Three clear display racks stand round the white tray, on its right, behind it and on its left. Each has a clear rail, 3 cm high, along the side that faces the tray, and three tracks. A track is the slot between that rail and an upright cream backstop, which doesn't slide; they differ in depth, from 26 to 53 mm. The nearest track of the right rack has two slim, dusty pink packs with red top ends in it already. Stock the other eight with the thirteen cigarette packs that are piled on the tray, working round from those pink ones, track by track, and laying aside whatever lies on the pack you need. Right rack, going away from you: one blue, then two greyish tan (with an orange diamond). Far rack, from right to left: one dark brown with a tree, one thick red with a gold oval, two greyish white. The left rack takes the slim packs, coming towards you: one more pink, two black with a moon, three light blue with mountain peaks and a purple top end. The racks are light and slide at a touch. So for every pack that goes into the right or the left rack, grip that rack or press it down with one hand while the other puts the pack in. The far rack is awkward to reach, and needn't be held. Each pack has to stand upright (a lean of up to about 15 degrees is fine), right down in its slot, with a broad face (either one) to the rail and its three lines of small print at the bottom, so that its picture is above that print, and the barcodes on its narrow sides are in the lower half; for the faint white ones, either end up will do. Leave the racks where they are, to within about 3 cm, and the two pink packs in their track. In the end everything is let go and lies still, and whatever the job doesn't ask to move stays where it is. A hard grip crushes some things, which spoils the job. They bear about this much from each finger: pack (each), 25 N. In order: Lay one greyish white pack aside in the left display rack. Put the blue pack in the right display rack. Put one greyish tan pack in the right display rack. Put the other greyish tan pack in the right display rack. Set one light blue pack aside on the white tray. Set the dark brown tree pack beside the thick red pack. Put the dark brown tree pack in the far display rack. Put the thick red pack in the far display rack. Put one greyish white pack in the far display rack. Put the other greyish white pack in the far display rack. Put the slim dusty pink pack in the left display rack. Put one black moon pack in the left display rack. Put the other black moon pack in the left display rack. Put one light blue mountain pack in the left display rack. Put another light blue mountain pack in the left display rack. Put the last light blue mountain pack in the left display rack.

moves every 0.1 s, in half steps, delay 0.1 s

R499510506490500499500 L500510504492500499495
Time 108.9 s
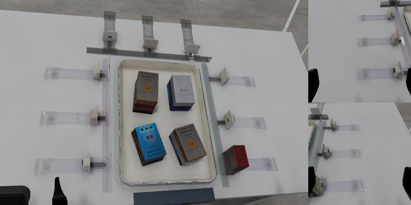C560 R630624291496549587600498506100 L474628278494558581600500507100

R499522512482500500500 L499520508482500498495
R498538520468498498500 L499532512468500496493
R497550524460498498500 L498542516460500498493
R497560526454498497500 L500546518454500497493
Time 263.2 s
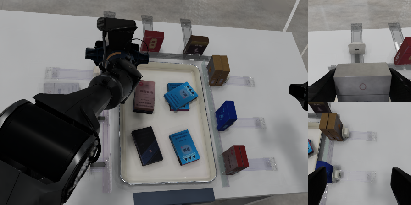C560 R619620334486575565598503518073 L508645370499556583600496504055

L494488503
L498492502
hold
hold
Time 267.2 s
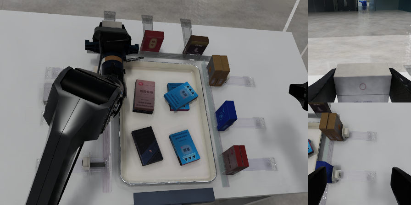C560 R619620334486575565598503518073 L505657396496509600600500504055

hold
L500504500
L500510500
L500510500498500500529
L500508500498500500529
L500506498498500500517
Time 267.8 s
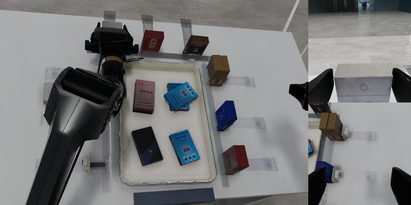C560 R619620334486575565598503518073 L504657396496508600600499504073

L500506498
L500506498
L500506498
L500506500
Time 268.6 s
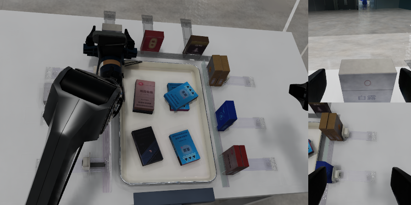C560 R619620334486575565598503518073 L504658393496511599600501504082

L506380462492526517500
L506382479487532527500
L503408490484532536495
L505430494481528542495
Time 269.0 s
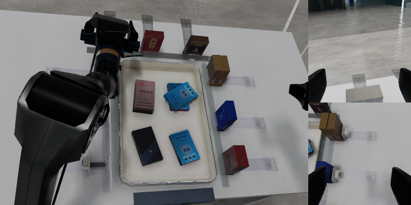C560 R619620334486575565598503518073 L505639388508514599599508491082

L510448497483526544493
L514452502485526545493
L514458504487524545500
L514464504485524545500
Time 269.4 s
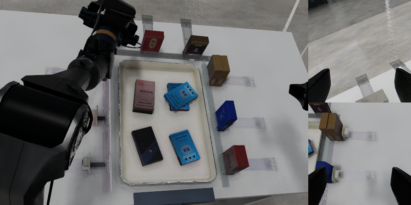C560 R619620334486575565598503518073 L507632388518527595593528474072

L514470502485524545500
L514476500485524545500
L512482497485522545500
L511488495483522544500
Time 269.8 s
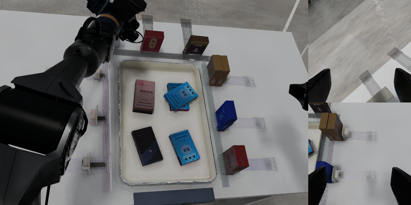C560 R619620334486575565598503518073 L511629389523540589579545459072

L509496489481522542500
L510504485479524542500
L506514481477524540500
L505522476474524535500
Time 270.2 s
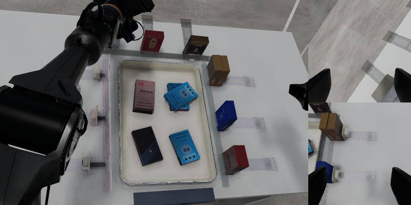C560 R619620334486575565598503518073 L512630388522554581560557445072

L499534472470520533500
L498544468466520534500
L490554461464518534500
L485560456462518536500
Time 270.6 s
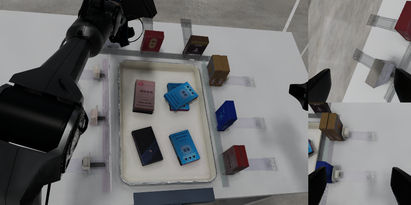C560 R619620334486575565598503518073 L511635384520570569543557430072

L480564449462516534500
L476566445460514532500
L472566441458512532500
L471566438456512531500
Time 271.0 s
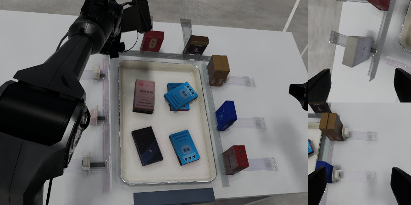C560 R619620334486575565598503518073 L507646376510585552528547416072

L481544454469510521500
L479542451469508521500
L474544445468508520500
L477540451472506519500
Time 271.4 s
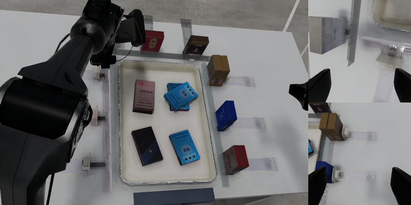C560 R619620334486575565598503518073 L502654368501593536520535408072

L474542447469506521500
L467548438465504522500
L472544441468504519500
L471546436466502520500
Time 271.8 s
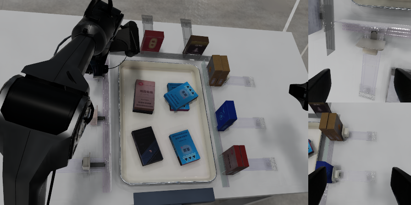C560 R619620334486575565598503518073 L497660362492597522516523404072

L469542438468502519500
L468540440468502519500
L477530451476502513500
L481528458479502512500
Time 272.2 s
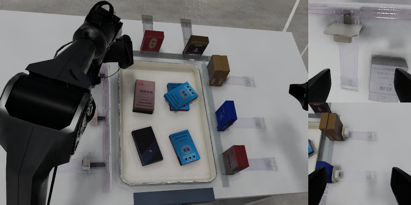C560 R619620334486575565598503518073 L492665354483598509514511402072

L484528464483502510500
L484528466483500508500
L485526468485500508500
L487522470485500506500
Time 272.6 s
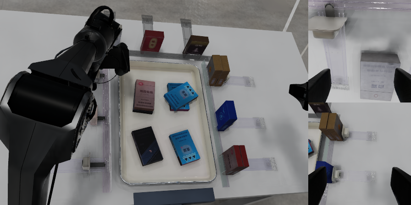C560 R619620334486575565598503518073 L489669351479598503513506401072

L487520470487500507500
L489520471487500507500
L489520471487500507500
L489516475487500507500
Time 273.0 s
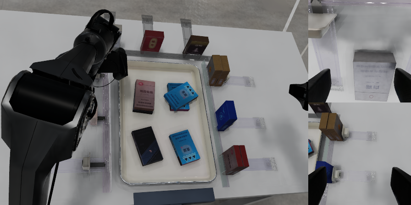C560 R619620334486575565598503518073 L488671349477597500513503401072

L493512477489500505500
L494508479490500503500
L496506481492500503500
L496506481492500503500
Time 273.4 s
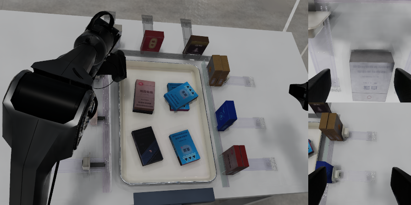C560 R619620334486575565598503518073 L487672348475597499512502401072

L498506482492500503500
L498506486494500501500
L497504490
L498502496
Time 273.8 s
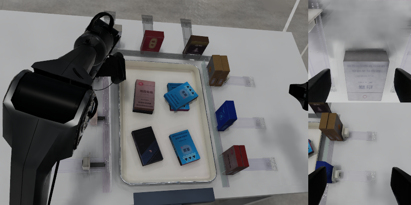C560 R619620334486575565598503518073 L487673346475597496513499401072

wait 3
L500508500
L500516500
L500524500498500500500
L500528502
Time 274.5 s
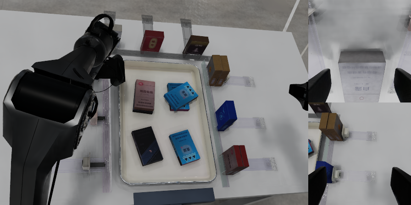C560 R619620334486575565598503518073 L486674345474596494513497401072

L500526504
L500520504
L499516506
L497516506
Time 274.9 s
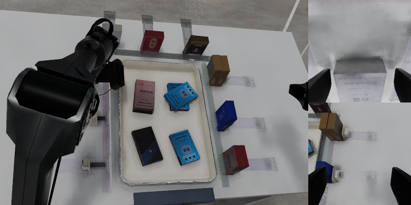C560 R619620334486575565598503518073 L486678344474596493512496401072

L497512506
L497508506
L499504506504500500495
L499502506504500500495
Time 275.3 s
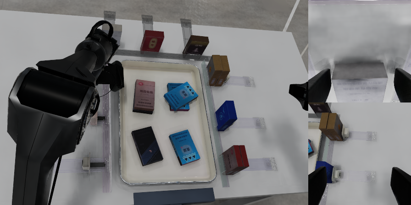C560 R619620334486575565598503518073 L486679344474596493512496401070

L497502506504500500493
L499502506502498500493
L499500506502498500493
L500500504502500500493
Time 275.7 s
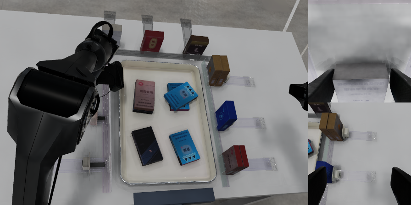C560 R619620334486575565598503518073 L486680344474596494512497401060

L500498504502500500493
L500498504502500500493
L500498502500500500493
L500498502500500500495
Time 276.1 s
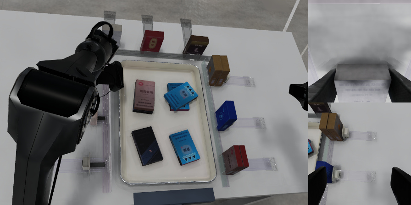C560 R619620334486575565598503518073 L486680345474596494512497401054

L500498502500500500495
L504476502502498498506
L506454503504498496500
L518430504513492489500
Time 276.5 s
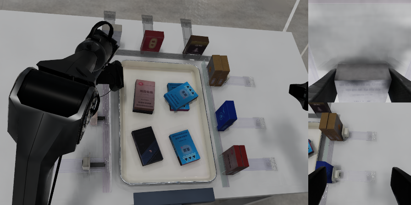C560 R619620334486575565598503518073 L486679345474596494512498401054

L533412508522486480500
L547412511527480473500
L555420510530478467500
L561432513530478463500
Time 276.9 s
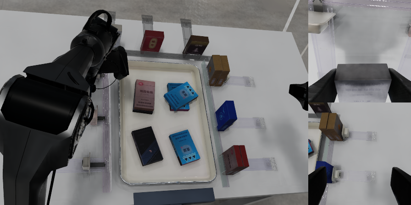C560 R619620334486575565598503518073 L490667347482598504519507402054

L567440516533480461500
L570446520531482459500
L574448522531482457500
L579450527529484455500
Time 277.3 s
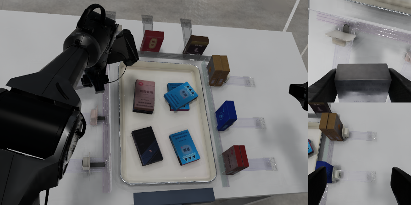C560 R619620334486575565598503518073 L499657351499598519533518407054

L583450531529486455500
L582450537529488455500
L580448539531488455500
L575448545531486455500
